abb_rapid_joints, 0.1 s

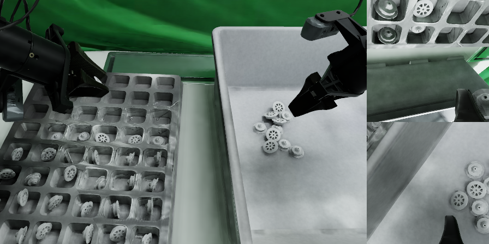R joints 7 104 -84 29 61 -41, 402 -159 140, 18 44 -88, 62 -75 -25, 48. L joints 0 102 -75 -49 52 -75, 420 175 157, 35 -60 -72, 93 28 23, 25. Camera 29 33 509, 66 1 -75, 2 -100 1
T_ROB_R: MoveAbsJ [7.1,104.2,-84.3,29.2,61.2,-40.7], vmax, fine, tool0;
T_ROB_R: g_MoveTo 47.9;
T_ROB_L: MoveAbsJ [-0.3,101.6,-75.3,-48.6,52.1,-74.5], vmax, fine, tool0;
T_ROB_L: g_MoveTo 25.2;

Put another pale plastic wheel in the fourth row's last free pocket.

T_ROB_R: MoveAbsJ [9.1,106.9,-86.4,21.6,62.8,-39.6], vmax, fine, tool0;
T_ROB_R: g_MoveTo 48.0;
T_ROB_L: MoveAbsJ [3.3,102.4,-78.2,-38.7,55.0,-82.3], vmax, fine, tool0;
T_ROB_L: g_MoveTo 3.5;
